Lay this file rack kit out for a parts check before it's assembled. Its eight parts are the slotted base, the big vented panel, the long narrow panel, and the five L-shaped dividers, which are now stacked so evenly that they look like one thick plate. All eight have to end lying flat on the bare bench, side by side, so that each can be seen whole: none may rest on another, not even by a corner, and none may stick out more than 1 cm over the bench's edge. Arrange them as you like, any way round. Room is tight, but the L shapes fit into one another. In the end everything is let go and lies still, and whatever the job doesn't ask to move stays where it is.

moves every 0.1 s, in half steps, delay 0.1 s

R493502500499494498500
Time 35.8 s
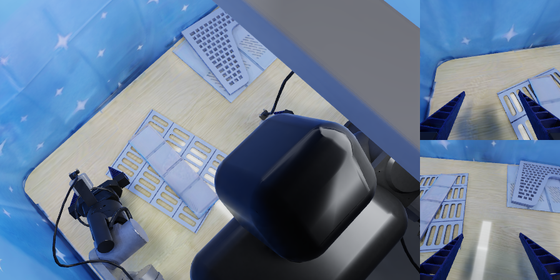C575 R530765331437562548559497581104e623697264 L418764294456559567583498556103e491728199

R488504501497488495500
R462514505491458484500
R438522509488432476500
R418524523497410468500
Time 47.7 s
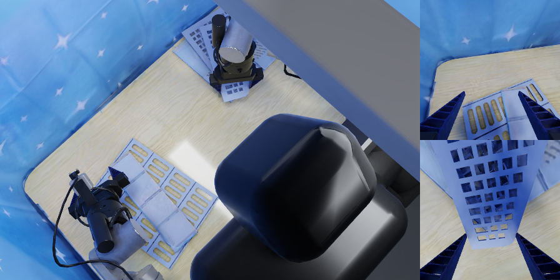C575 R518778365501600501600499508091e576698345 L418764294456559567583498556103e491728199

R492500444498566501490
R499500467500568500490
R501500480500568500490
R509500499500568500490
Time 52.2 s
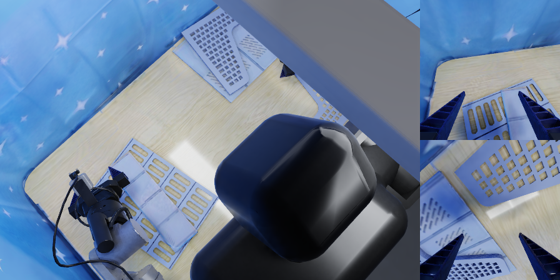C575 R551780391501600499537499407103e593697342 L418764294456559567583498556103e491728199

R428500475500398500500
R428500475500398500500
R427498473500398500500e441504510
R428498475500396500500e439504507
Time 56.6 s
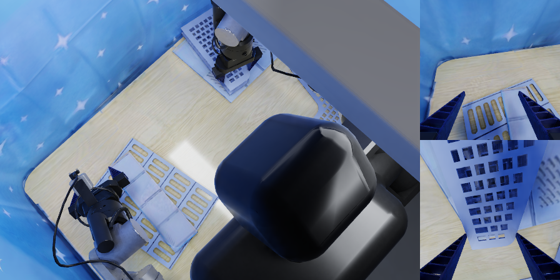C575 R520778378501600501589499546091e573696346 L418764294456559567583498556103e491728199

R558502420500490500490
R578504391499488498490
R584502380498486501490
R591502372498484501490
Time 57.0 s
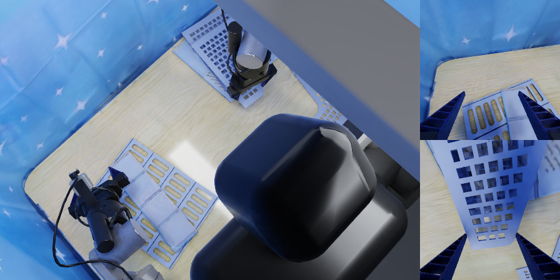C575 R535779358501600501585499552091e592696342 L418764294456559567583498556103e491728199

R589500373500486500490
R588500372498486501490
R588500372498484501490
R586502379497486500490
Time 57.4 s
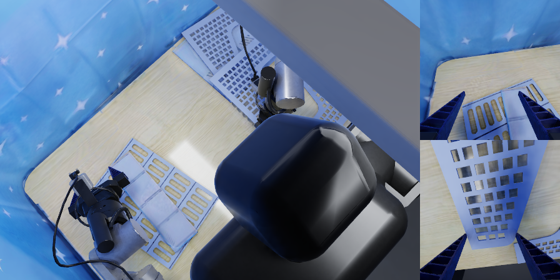C575 R553779334500600503580498560091e612692333 L418764294456559567583498556103e491728199

R581502379496488498490
R559512414497492500490
R538522439496494501490e530500459
R519534472e513518466
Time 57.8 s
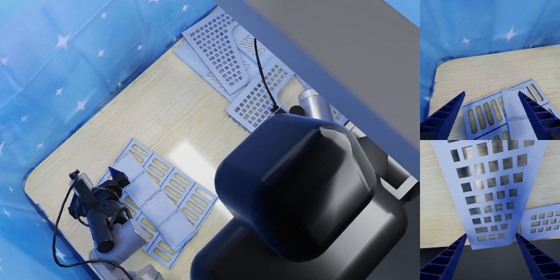C575 R566781317500600502575499566091e622688325 L418764294456559567583498556103e491728199

R507540483
R504534495
R504526495
R500516497
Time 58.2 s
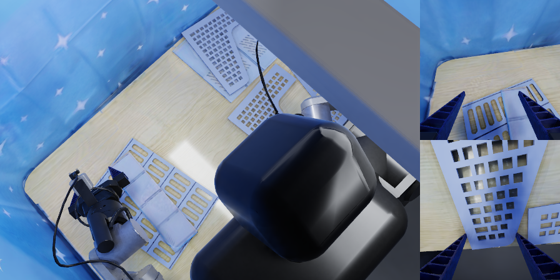C575 R567787315500600501575499566091e623691321 L418764294456559567583498556103e491728199

R500508497
R498502497
hold
hold
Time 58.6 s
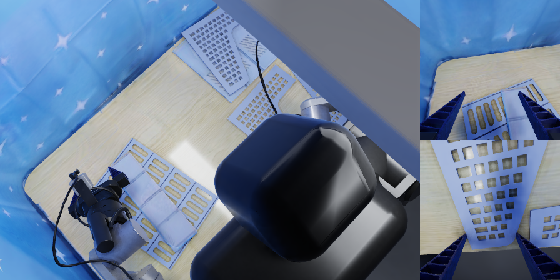C575 R567789315500600501575499566091e623692321 L418764294456559567583498556103e492728199

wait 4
R500500500500500500514 L506502498497500500500
R500502500500500500513 L514506495495498496500
R500500500500500500510 L547518487484496487500e495498493
R502498499 L573532475472494481500e493500497
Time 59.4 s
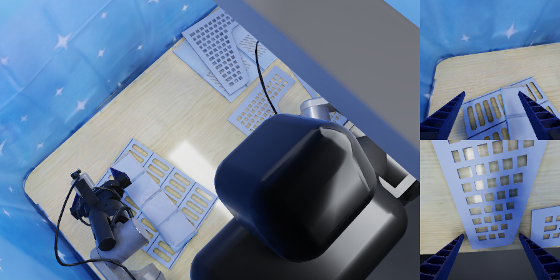C575 R566789315500600501575499566103e623691321 L422766292457566562581497559103e493728201

R500478500 L600538471464496477500
R501460502 L616544467459492470500
R492462516 L616542470461492469500e498504538
R484470526502502499500 L610540472462492470500e481502533
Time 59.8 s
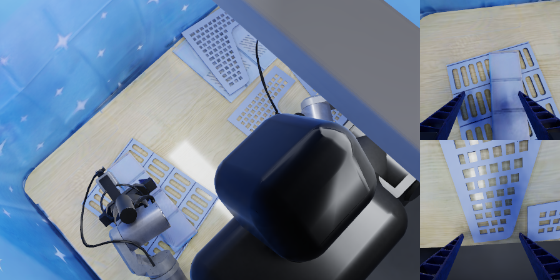C575 R566783315500600500575500566103e622690323 L445776284471588537577498564103e494729205

R458482562503506500500 L574536477471496479500
R435494588501510502500 L552532490482498485500
R420500612503512500500 L524524493493498493500e475498496
R418500619503512500500 L509514499e461498483
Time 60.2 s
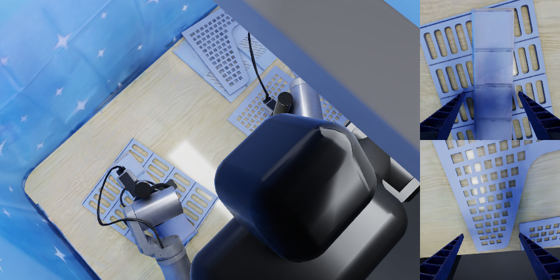C575 R557781327501600500578500562103e615692329 L456782281480595523575499566103e492729209

R415498623503512500500 L496506498
R416498620503514500500
R413498620501514502500 Le464496491
R416498618500514500500 Le453494489
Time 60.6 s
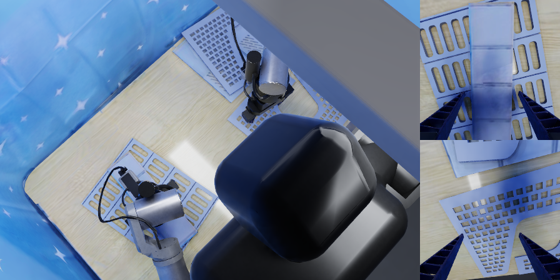C575 R537781354500600501583500555103e594698339 L457783280481596523574499567103e487728207

R421500614502514499500
R422500609500514500500
R441504583500510500500 Le457492491
R461508559500508500500 Le448490488
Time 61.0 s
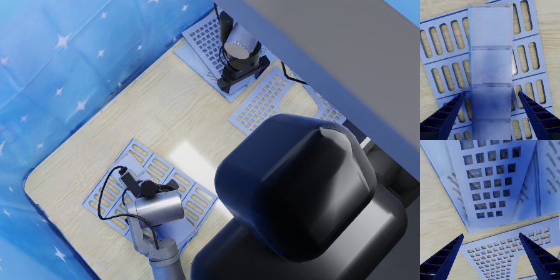C575 R521781376500600501588500548103e574698345 L457783280481595523574499567103e483728205

R484514529
R495512511
R503508500
Le472492498
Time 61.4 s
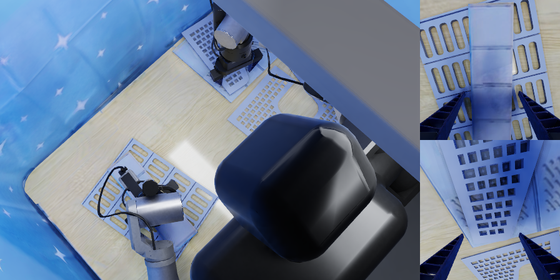C575 R519783379500600501588500547103e567697345 L456783280481595523575499566103e479727204

Le474494498
hold
hold
hold
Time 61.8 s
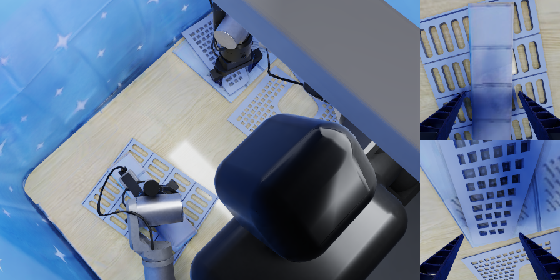C575 R519783379500600501588500547103e567697345 L456783280481595523575499566103e476726204

hold
hold
hold
hold
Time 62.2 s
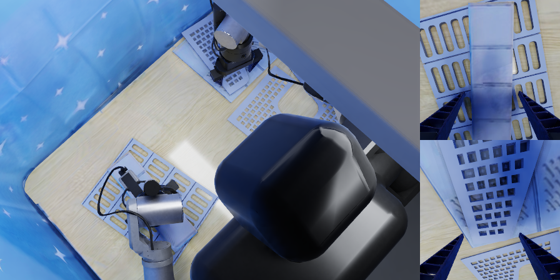C575 R519783379500600501589499547103e567697345 L456783280481595523575499566103e476726204

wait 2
L500502500
L500508500
L500514500e482494498
L500518497e478494496
L499516498
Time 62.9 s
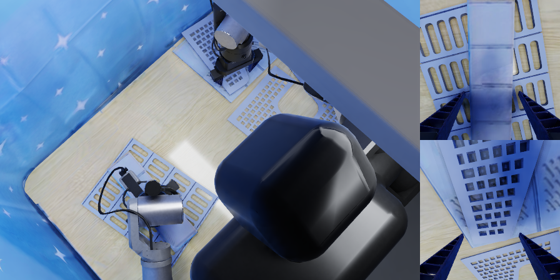C575 R519783379500600501589499547103e567697345 L456785281481595523575499566103e474726203

L500510500
L500506500
hold
Le491498501
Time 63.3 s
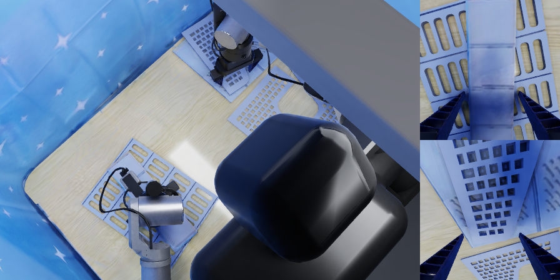C575 R519783379500600501589499547103e567697345 L456787280481595523575499566103e473725203

Le491498501
hold
hold
hold
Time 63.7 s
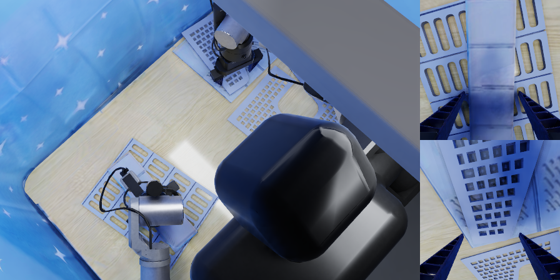C575 R519783379500600501589499547103e567697345 L456787281481595523575499566103e472725203

L500500500498500501469
L502500499498500501469
L502500499500498500482
L500500500500498500486
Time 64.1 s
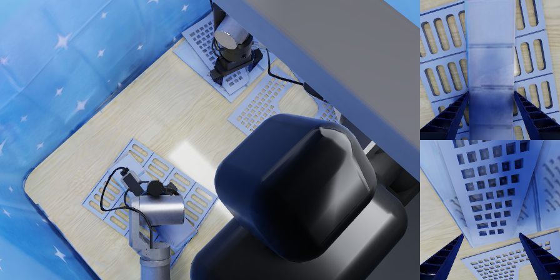C575 R519783379500600501589499547103e567697345 L456787280480595522575500566087e472725203

L500500500500500500486
L500500500500500500486
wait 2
L500490500
L500482500
L500470503
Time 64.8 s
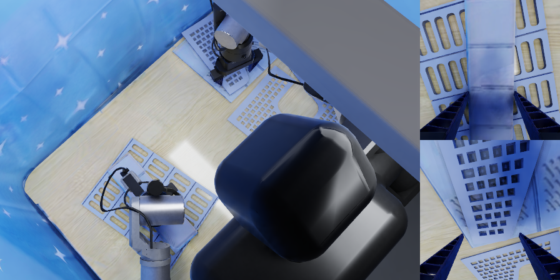C575 R519783379500600501589499547103e567697345 L457786280480596522575500566087e471725203

L497464502e477492506
L497472502e475492503
L498482504
L501492502
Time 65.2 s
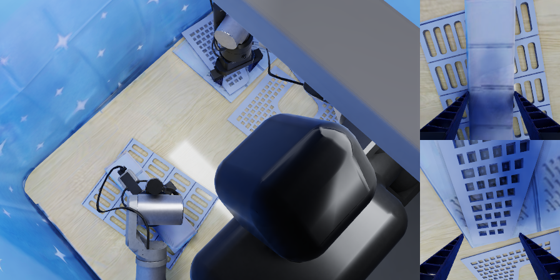C575 R519783379500600501589499547103e567697345 L456781280480596522575500567087e469724204

L500496503
hold
hold
L497498492
L493498483
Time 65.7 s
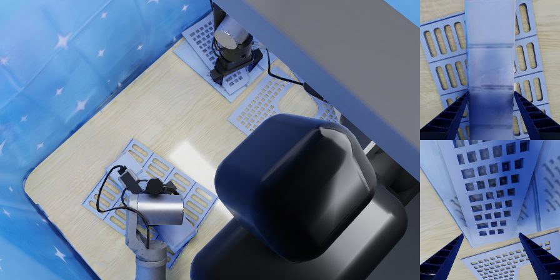C575 R519783379500600501589499547103e567697345 L456780280480595522575500566087e469724202

L481500442500492500490
L470500406500488500490
L459500370500486500490
L454498351500484500490
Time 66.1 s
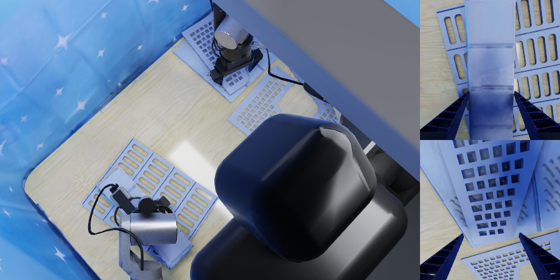C575 R519783379500600501589499547103e567697345 L450780262479595521570500572087e469720189

L452500348498484501490
L456500357500484500490
L500500500500500500490
L500500500500500500490
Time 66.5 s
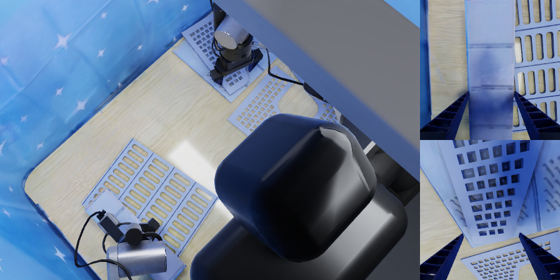C575 R519783379500600501589499547103e567697345 L447780253478595520567500574087e470715177

L498498504
L500498510
hold
hold
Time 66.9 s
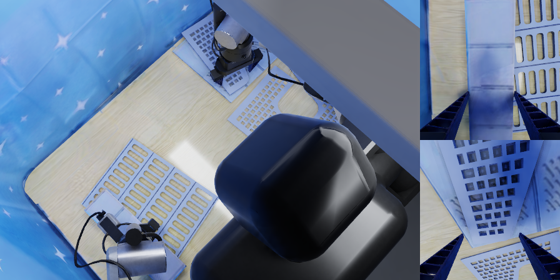C575 R519783379500600501589499547103e567697345 L447780253478595521567500574087e471716177

Le526514506
Le552526515
Le563528517
Le566528524
Le572528530
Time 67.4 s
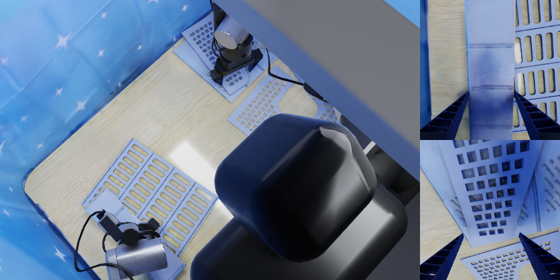C575 R519783379500600501589499547103e567697345 L447780254478595521568499574087e478720180

L501500494e580528537
L503502493e583526542
L501502494e585524548
L503502493
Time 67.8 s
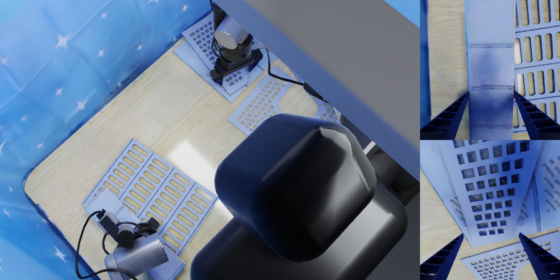C575 R519783379500600501589499547103e567697345 L446779254478595522568499574087e489724185

L503502493
L501502494
hold
hold
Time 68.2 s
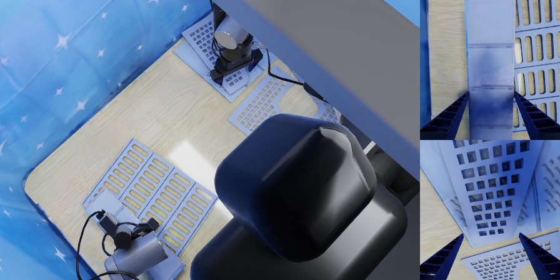C575 R519783379500600501589499547103e567697345 L447780254478595521567499574087e493725188

hold
hold
hold
hold
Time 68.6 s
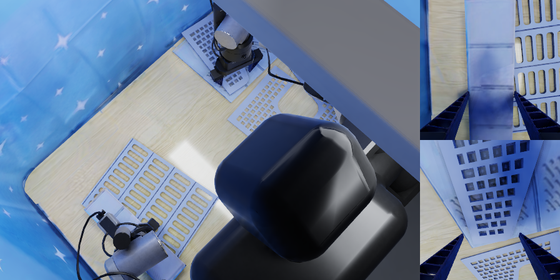C575 R519783379500600501589499547103e567697345 L447780254478595521567499574087e495725188

hold
hold
L493508473499498498490e512494486
L476520414500490497490e536482457
L462524366500484500490e553468436
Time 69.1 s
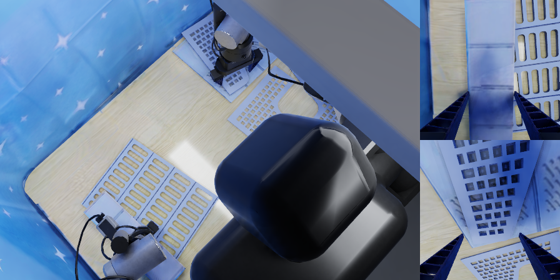C575 R519783379500600501589499547103e567697345 L445782247479595521566498575087e498724185

L466516375497484502490e544470447
L485504440497492502490e518486477
L495498489
L498498504
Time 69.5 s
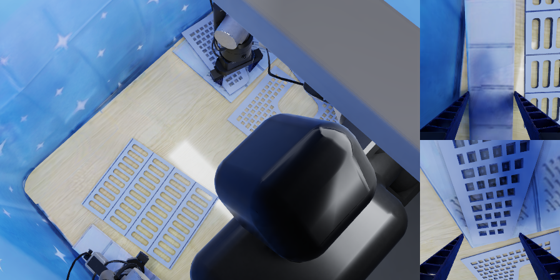C575 R519783379500600501589499547103e567697345 L441784231477596518560500580087e504720178

hold
L498498504
L498498504
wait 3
L501502502
L501506502
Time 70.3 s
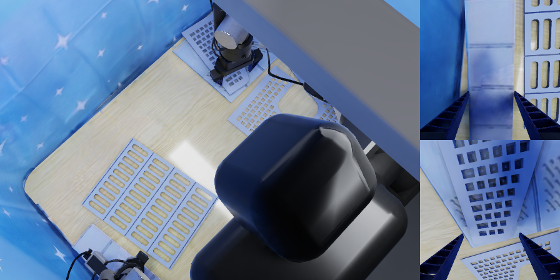C575 R519783379500600501589499547103e567697345 L440784231476596518561500579087e503720178

L501516502e477490475
L502524499e473486468
L504522495
L505518497
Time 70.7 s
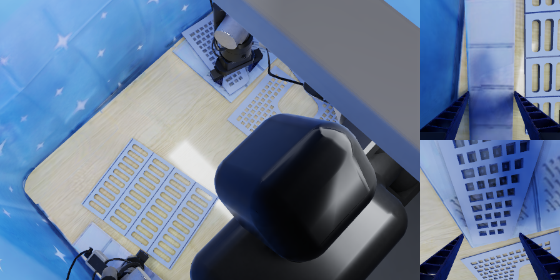C575 R519783379500600501589499547103e567697345 L440786232476595518561500579087e500718174

L502512496
L502508496e483490483
L503504498e483490483
L504504495
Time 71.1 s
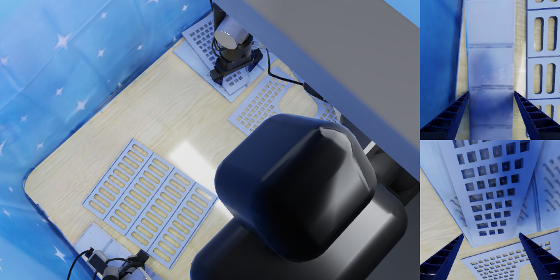C575 R519783379500600501589499547103e567697345 L440788232476595518561500579087e499717173

L503504498
L502502496
hold
hold
hold
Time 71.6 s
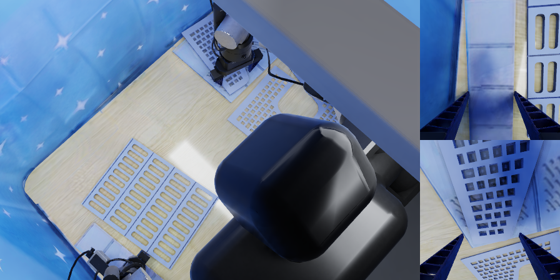C575 R519783379500600501589499547103e567697345 L440788232476595518561500579087e498717172

hold
L500502500500500500517
L500502500500500500517
L500492500500500500512
L500482500
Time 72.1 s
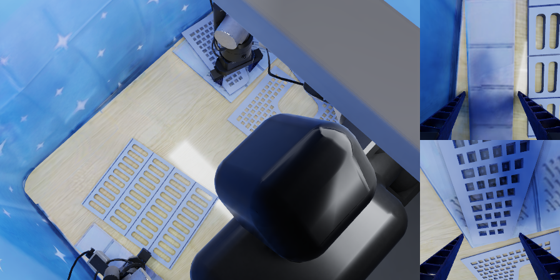C575 R519783379500600501589499547103e567697345 L441788231477596518561500579102e498717172

L502458503e484492487
L503438505e478492486
L521450527
L538470547
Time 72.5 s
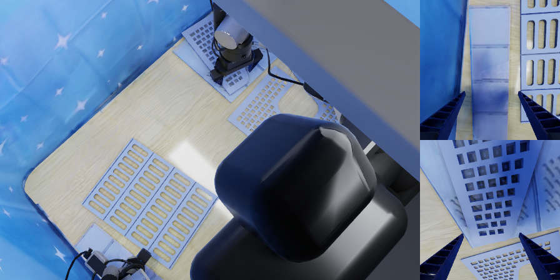C575 R519783379500600501589499547103e567697345 L442780232477596517560501580102e496716171

L559488566
L564494570
L548496551e490510517
L527498532e476502500
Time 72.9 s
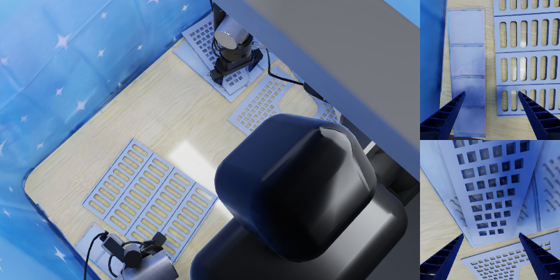C575 R519783379500600501589499547103e567697345 L452777243476596517560501580102e498720177

L508498511
L502498506
hold
hold
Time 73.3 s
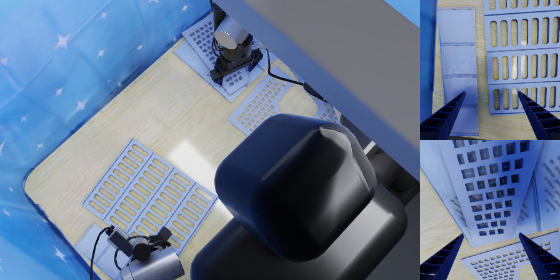C575 R519783379500600501589499547103e567697345 L455777245477596518561500580102e495720177

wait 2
L506500508502500499500e497502502
L521502527505500494500e486504508
L543504551508502487500e470508516
L560506565507504483500e458512527
L577508568506504481500e450512533
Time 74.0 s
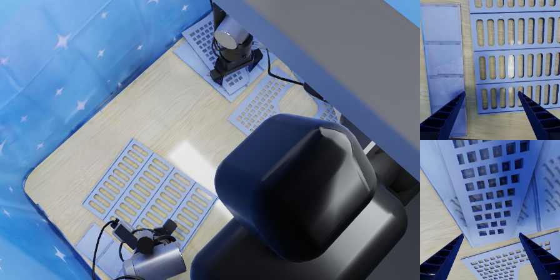C575 R519783379500600501589499547103e567697345 L461778253483596522560493580102e491721179

L587510561503504480500e442510536
L594512546496504481500e437508542
L589514525490504482500e433504547
L578516506486504488500e435498546
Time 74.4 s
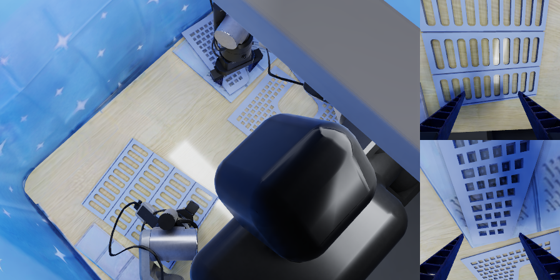C575 R519783379500600501589499547103e567697345 L479779264498597522559483579102e479723187

L561520486483502493500e436494545
L545522473479502498500e442490543
L526522464478500501500e450490540
L512518465481500504500e459488532
